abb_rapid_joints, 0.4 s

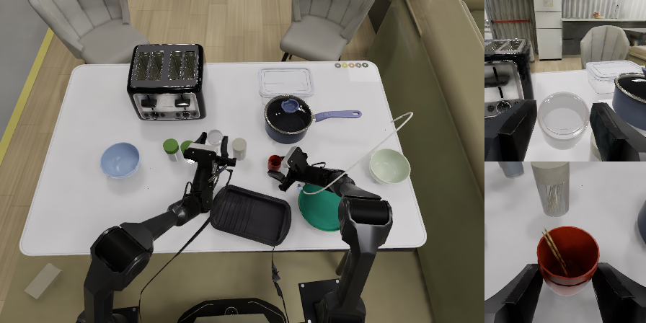R joints -12 123 -64 -88 -49 45, 456 -195 35, 49 69 -54, 80 -60 -4, 44. L joints -44 120 -73 -43 -43 31, 496 6 169, 97 -22 -13, -23 -97 -2, 46. Camera 5 -46 975, 45 -3 -89, -6 -100 1
T_ROB_R: MoveAbsJ [-12.1,123.3,-63.6,-88.0,-49.0,45.0], vmax, fine, tool0;
T_ROB_R: g_MoveTo 43.9;
T_ROB_L: MoveAbsJ [-44.1,120.1,-72.6,-42.6,-43.3,30.6], vmax, fine, tool0;
T_ROB_L: g_MoveTo 46.3;

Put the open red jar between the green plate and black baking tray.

T_ROB_R: MoveAbsJ [-12.3,122.1,-63.5,-86.4,-48.4,44.4], vmax, fine, tool0;
T_ROB_R: g_MoveTo 0.0;
T_ROB_L: MoveAbsJ [-45.8,123.1,-77.5,-59.4,-41.2,42.6], vmax, fine, tool0;
T_ROB_L: g_MoveTo 2.4;
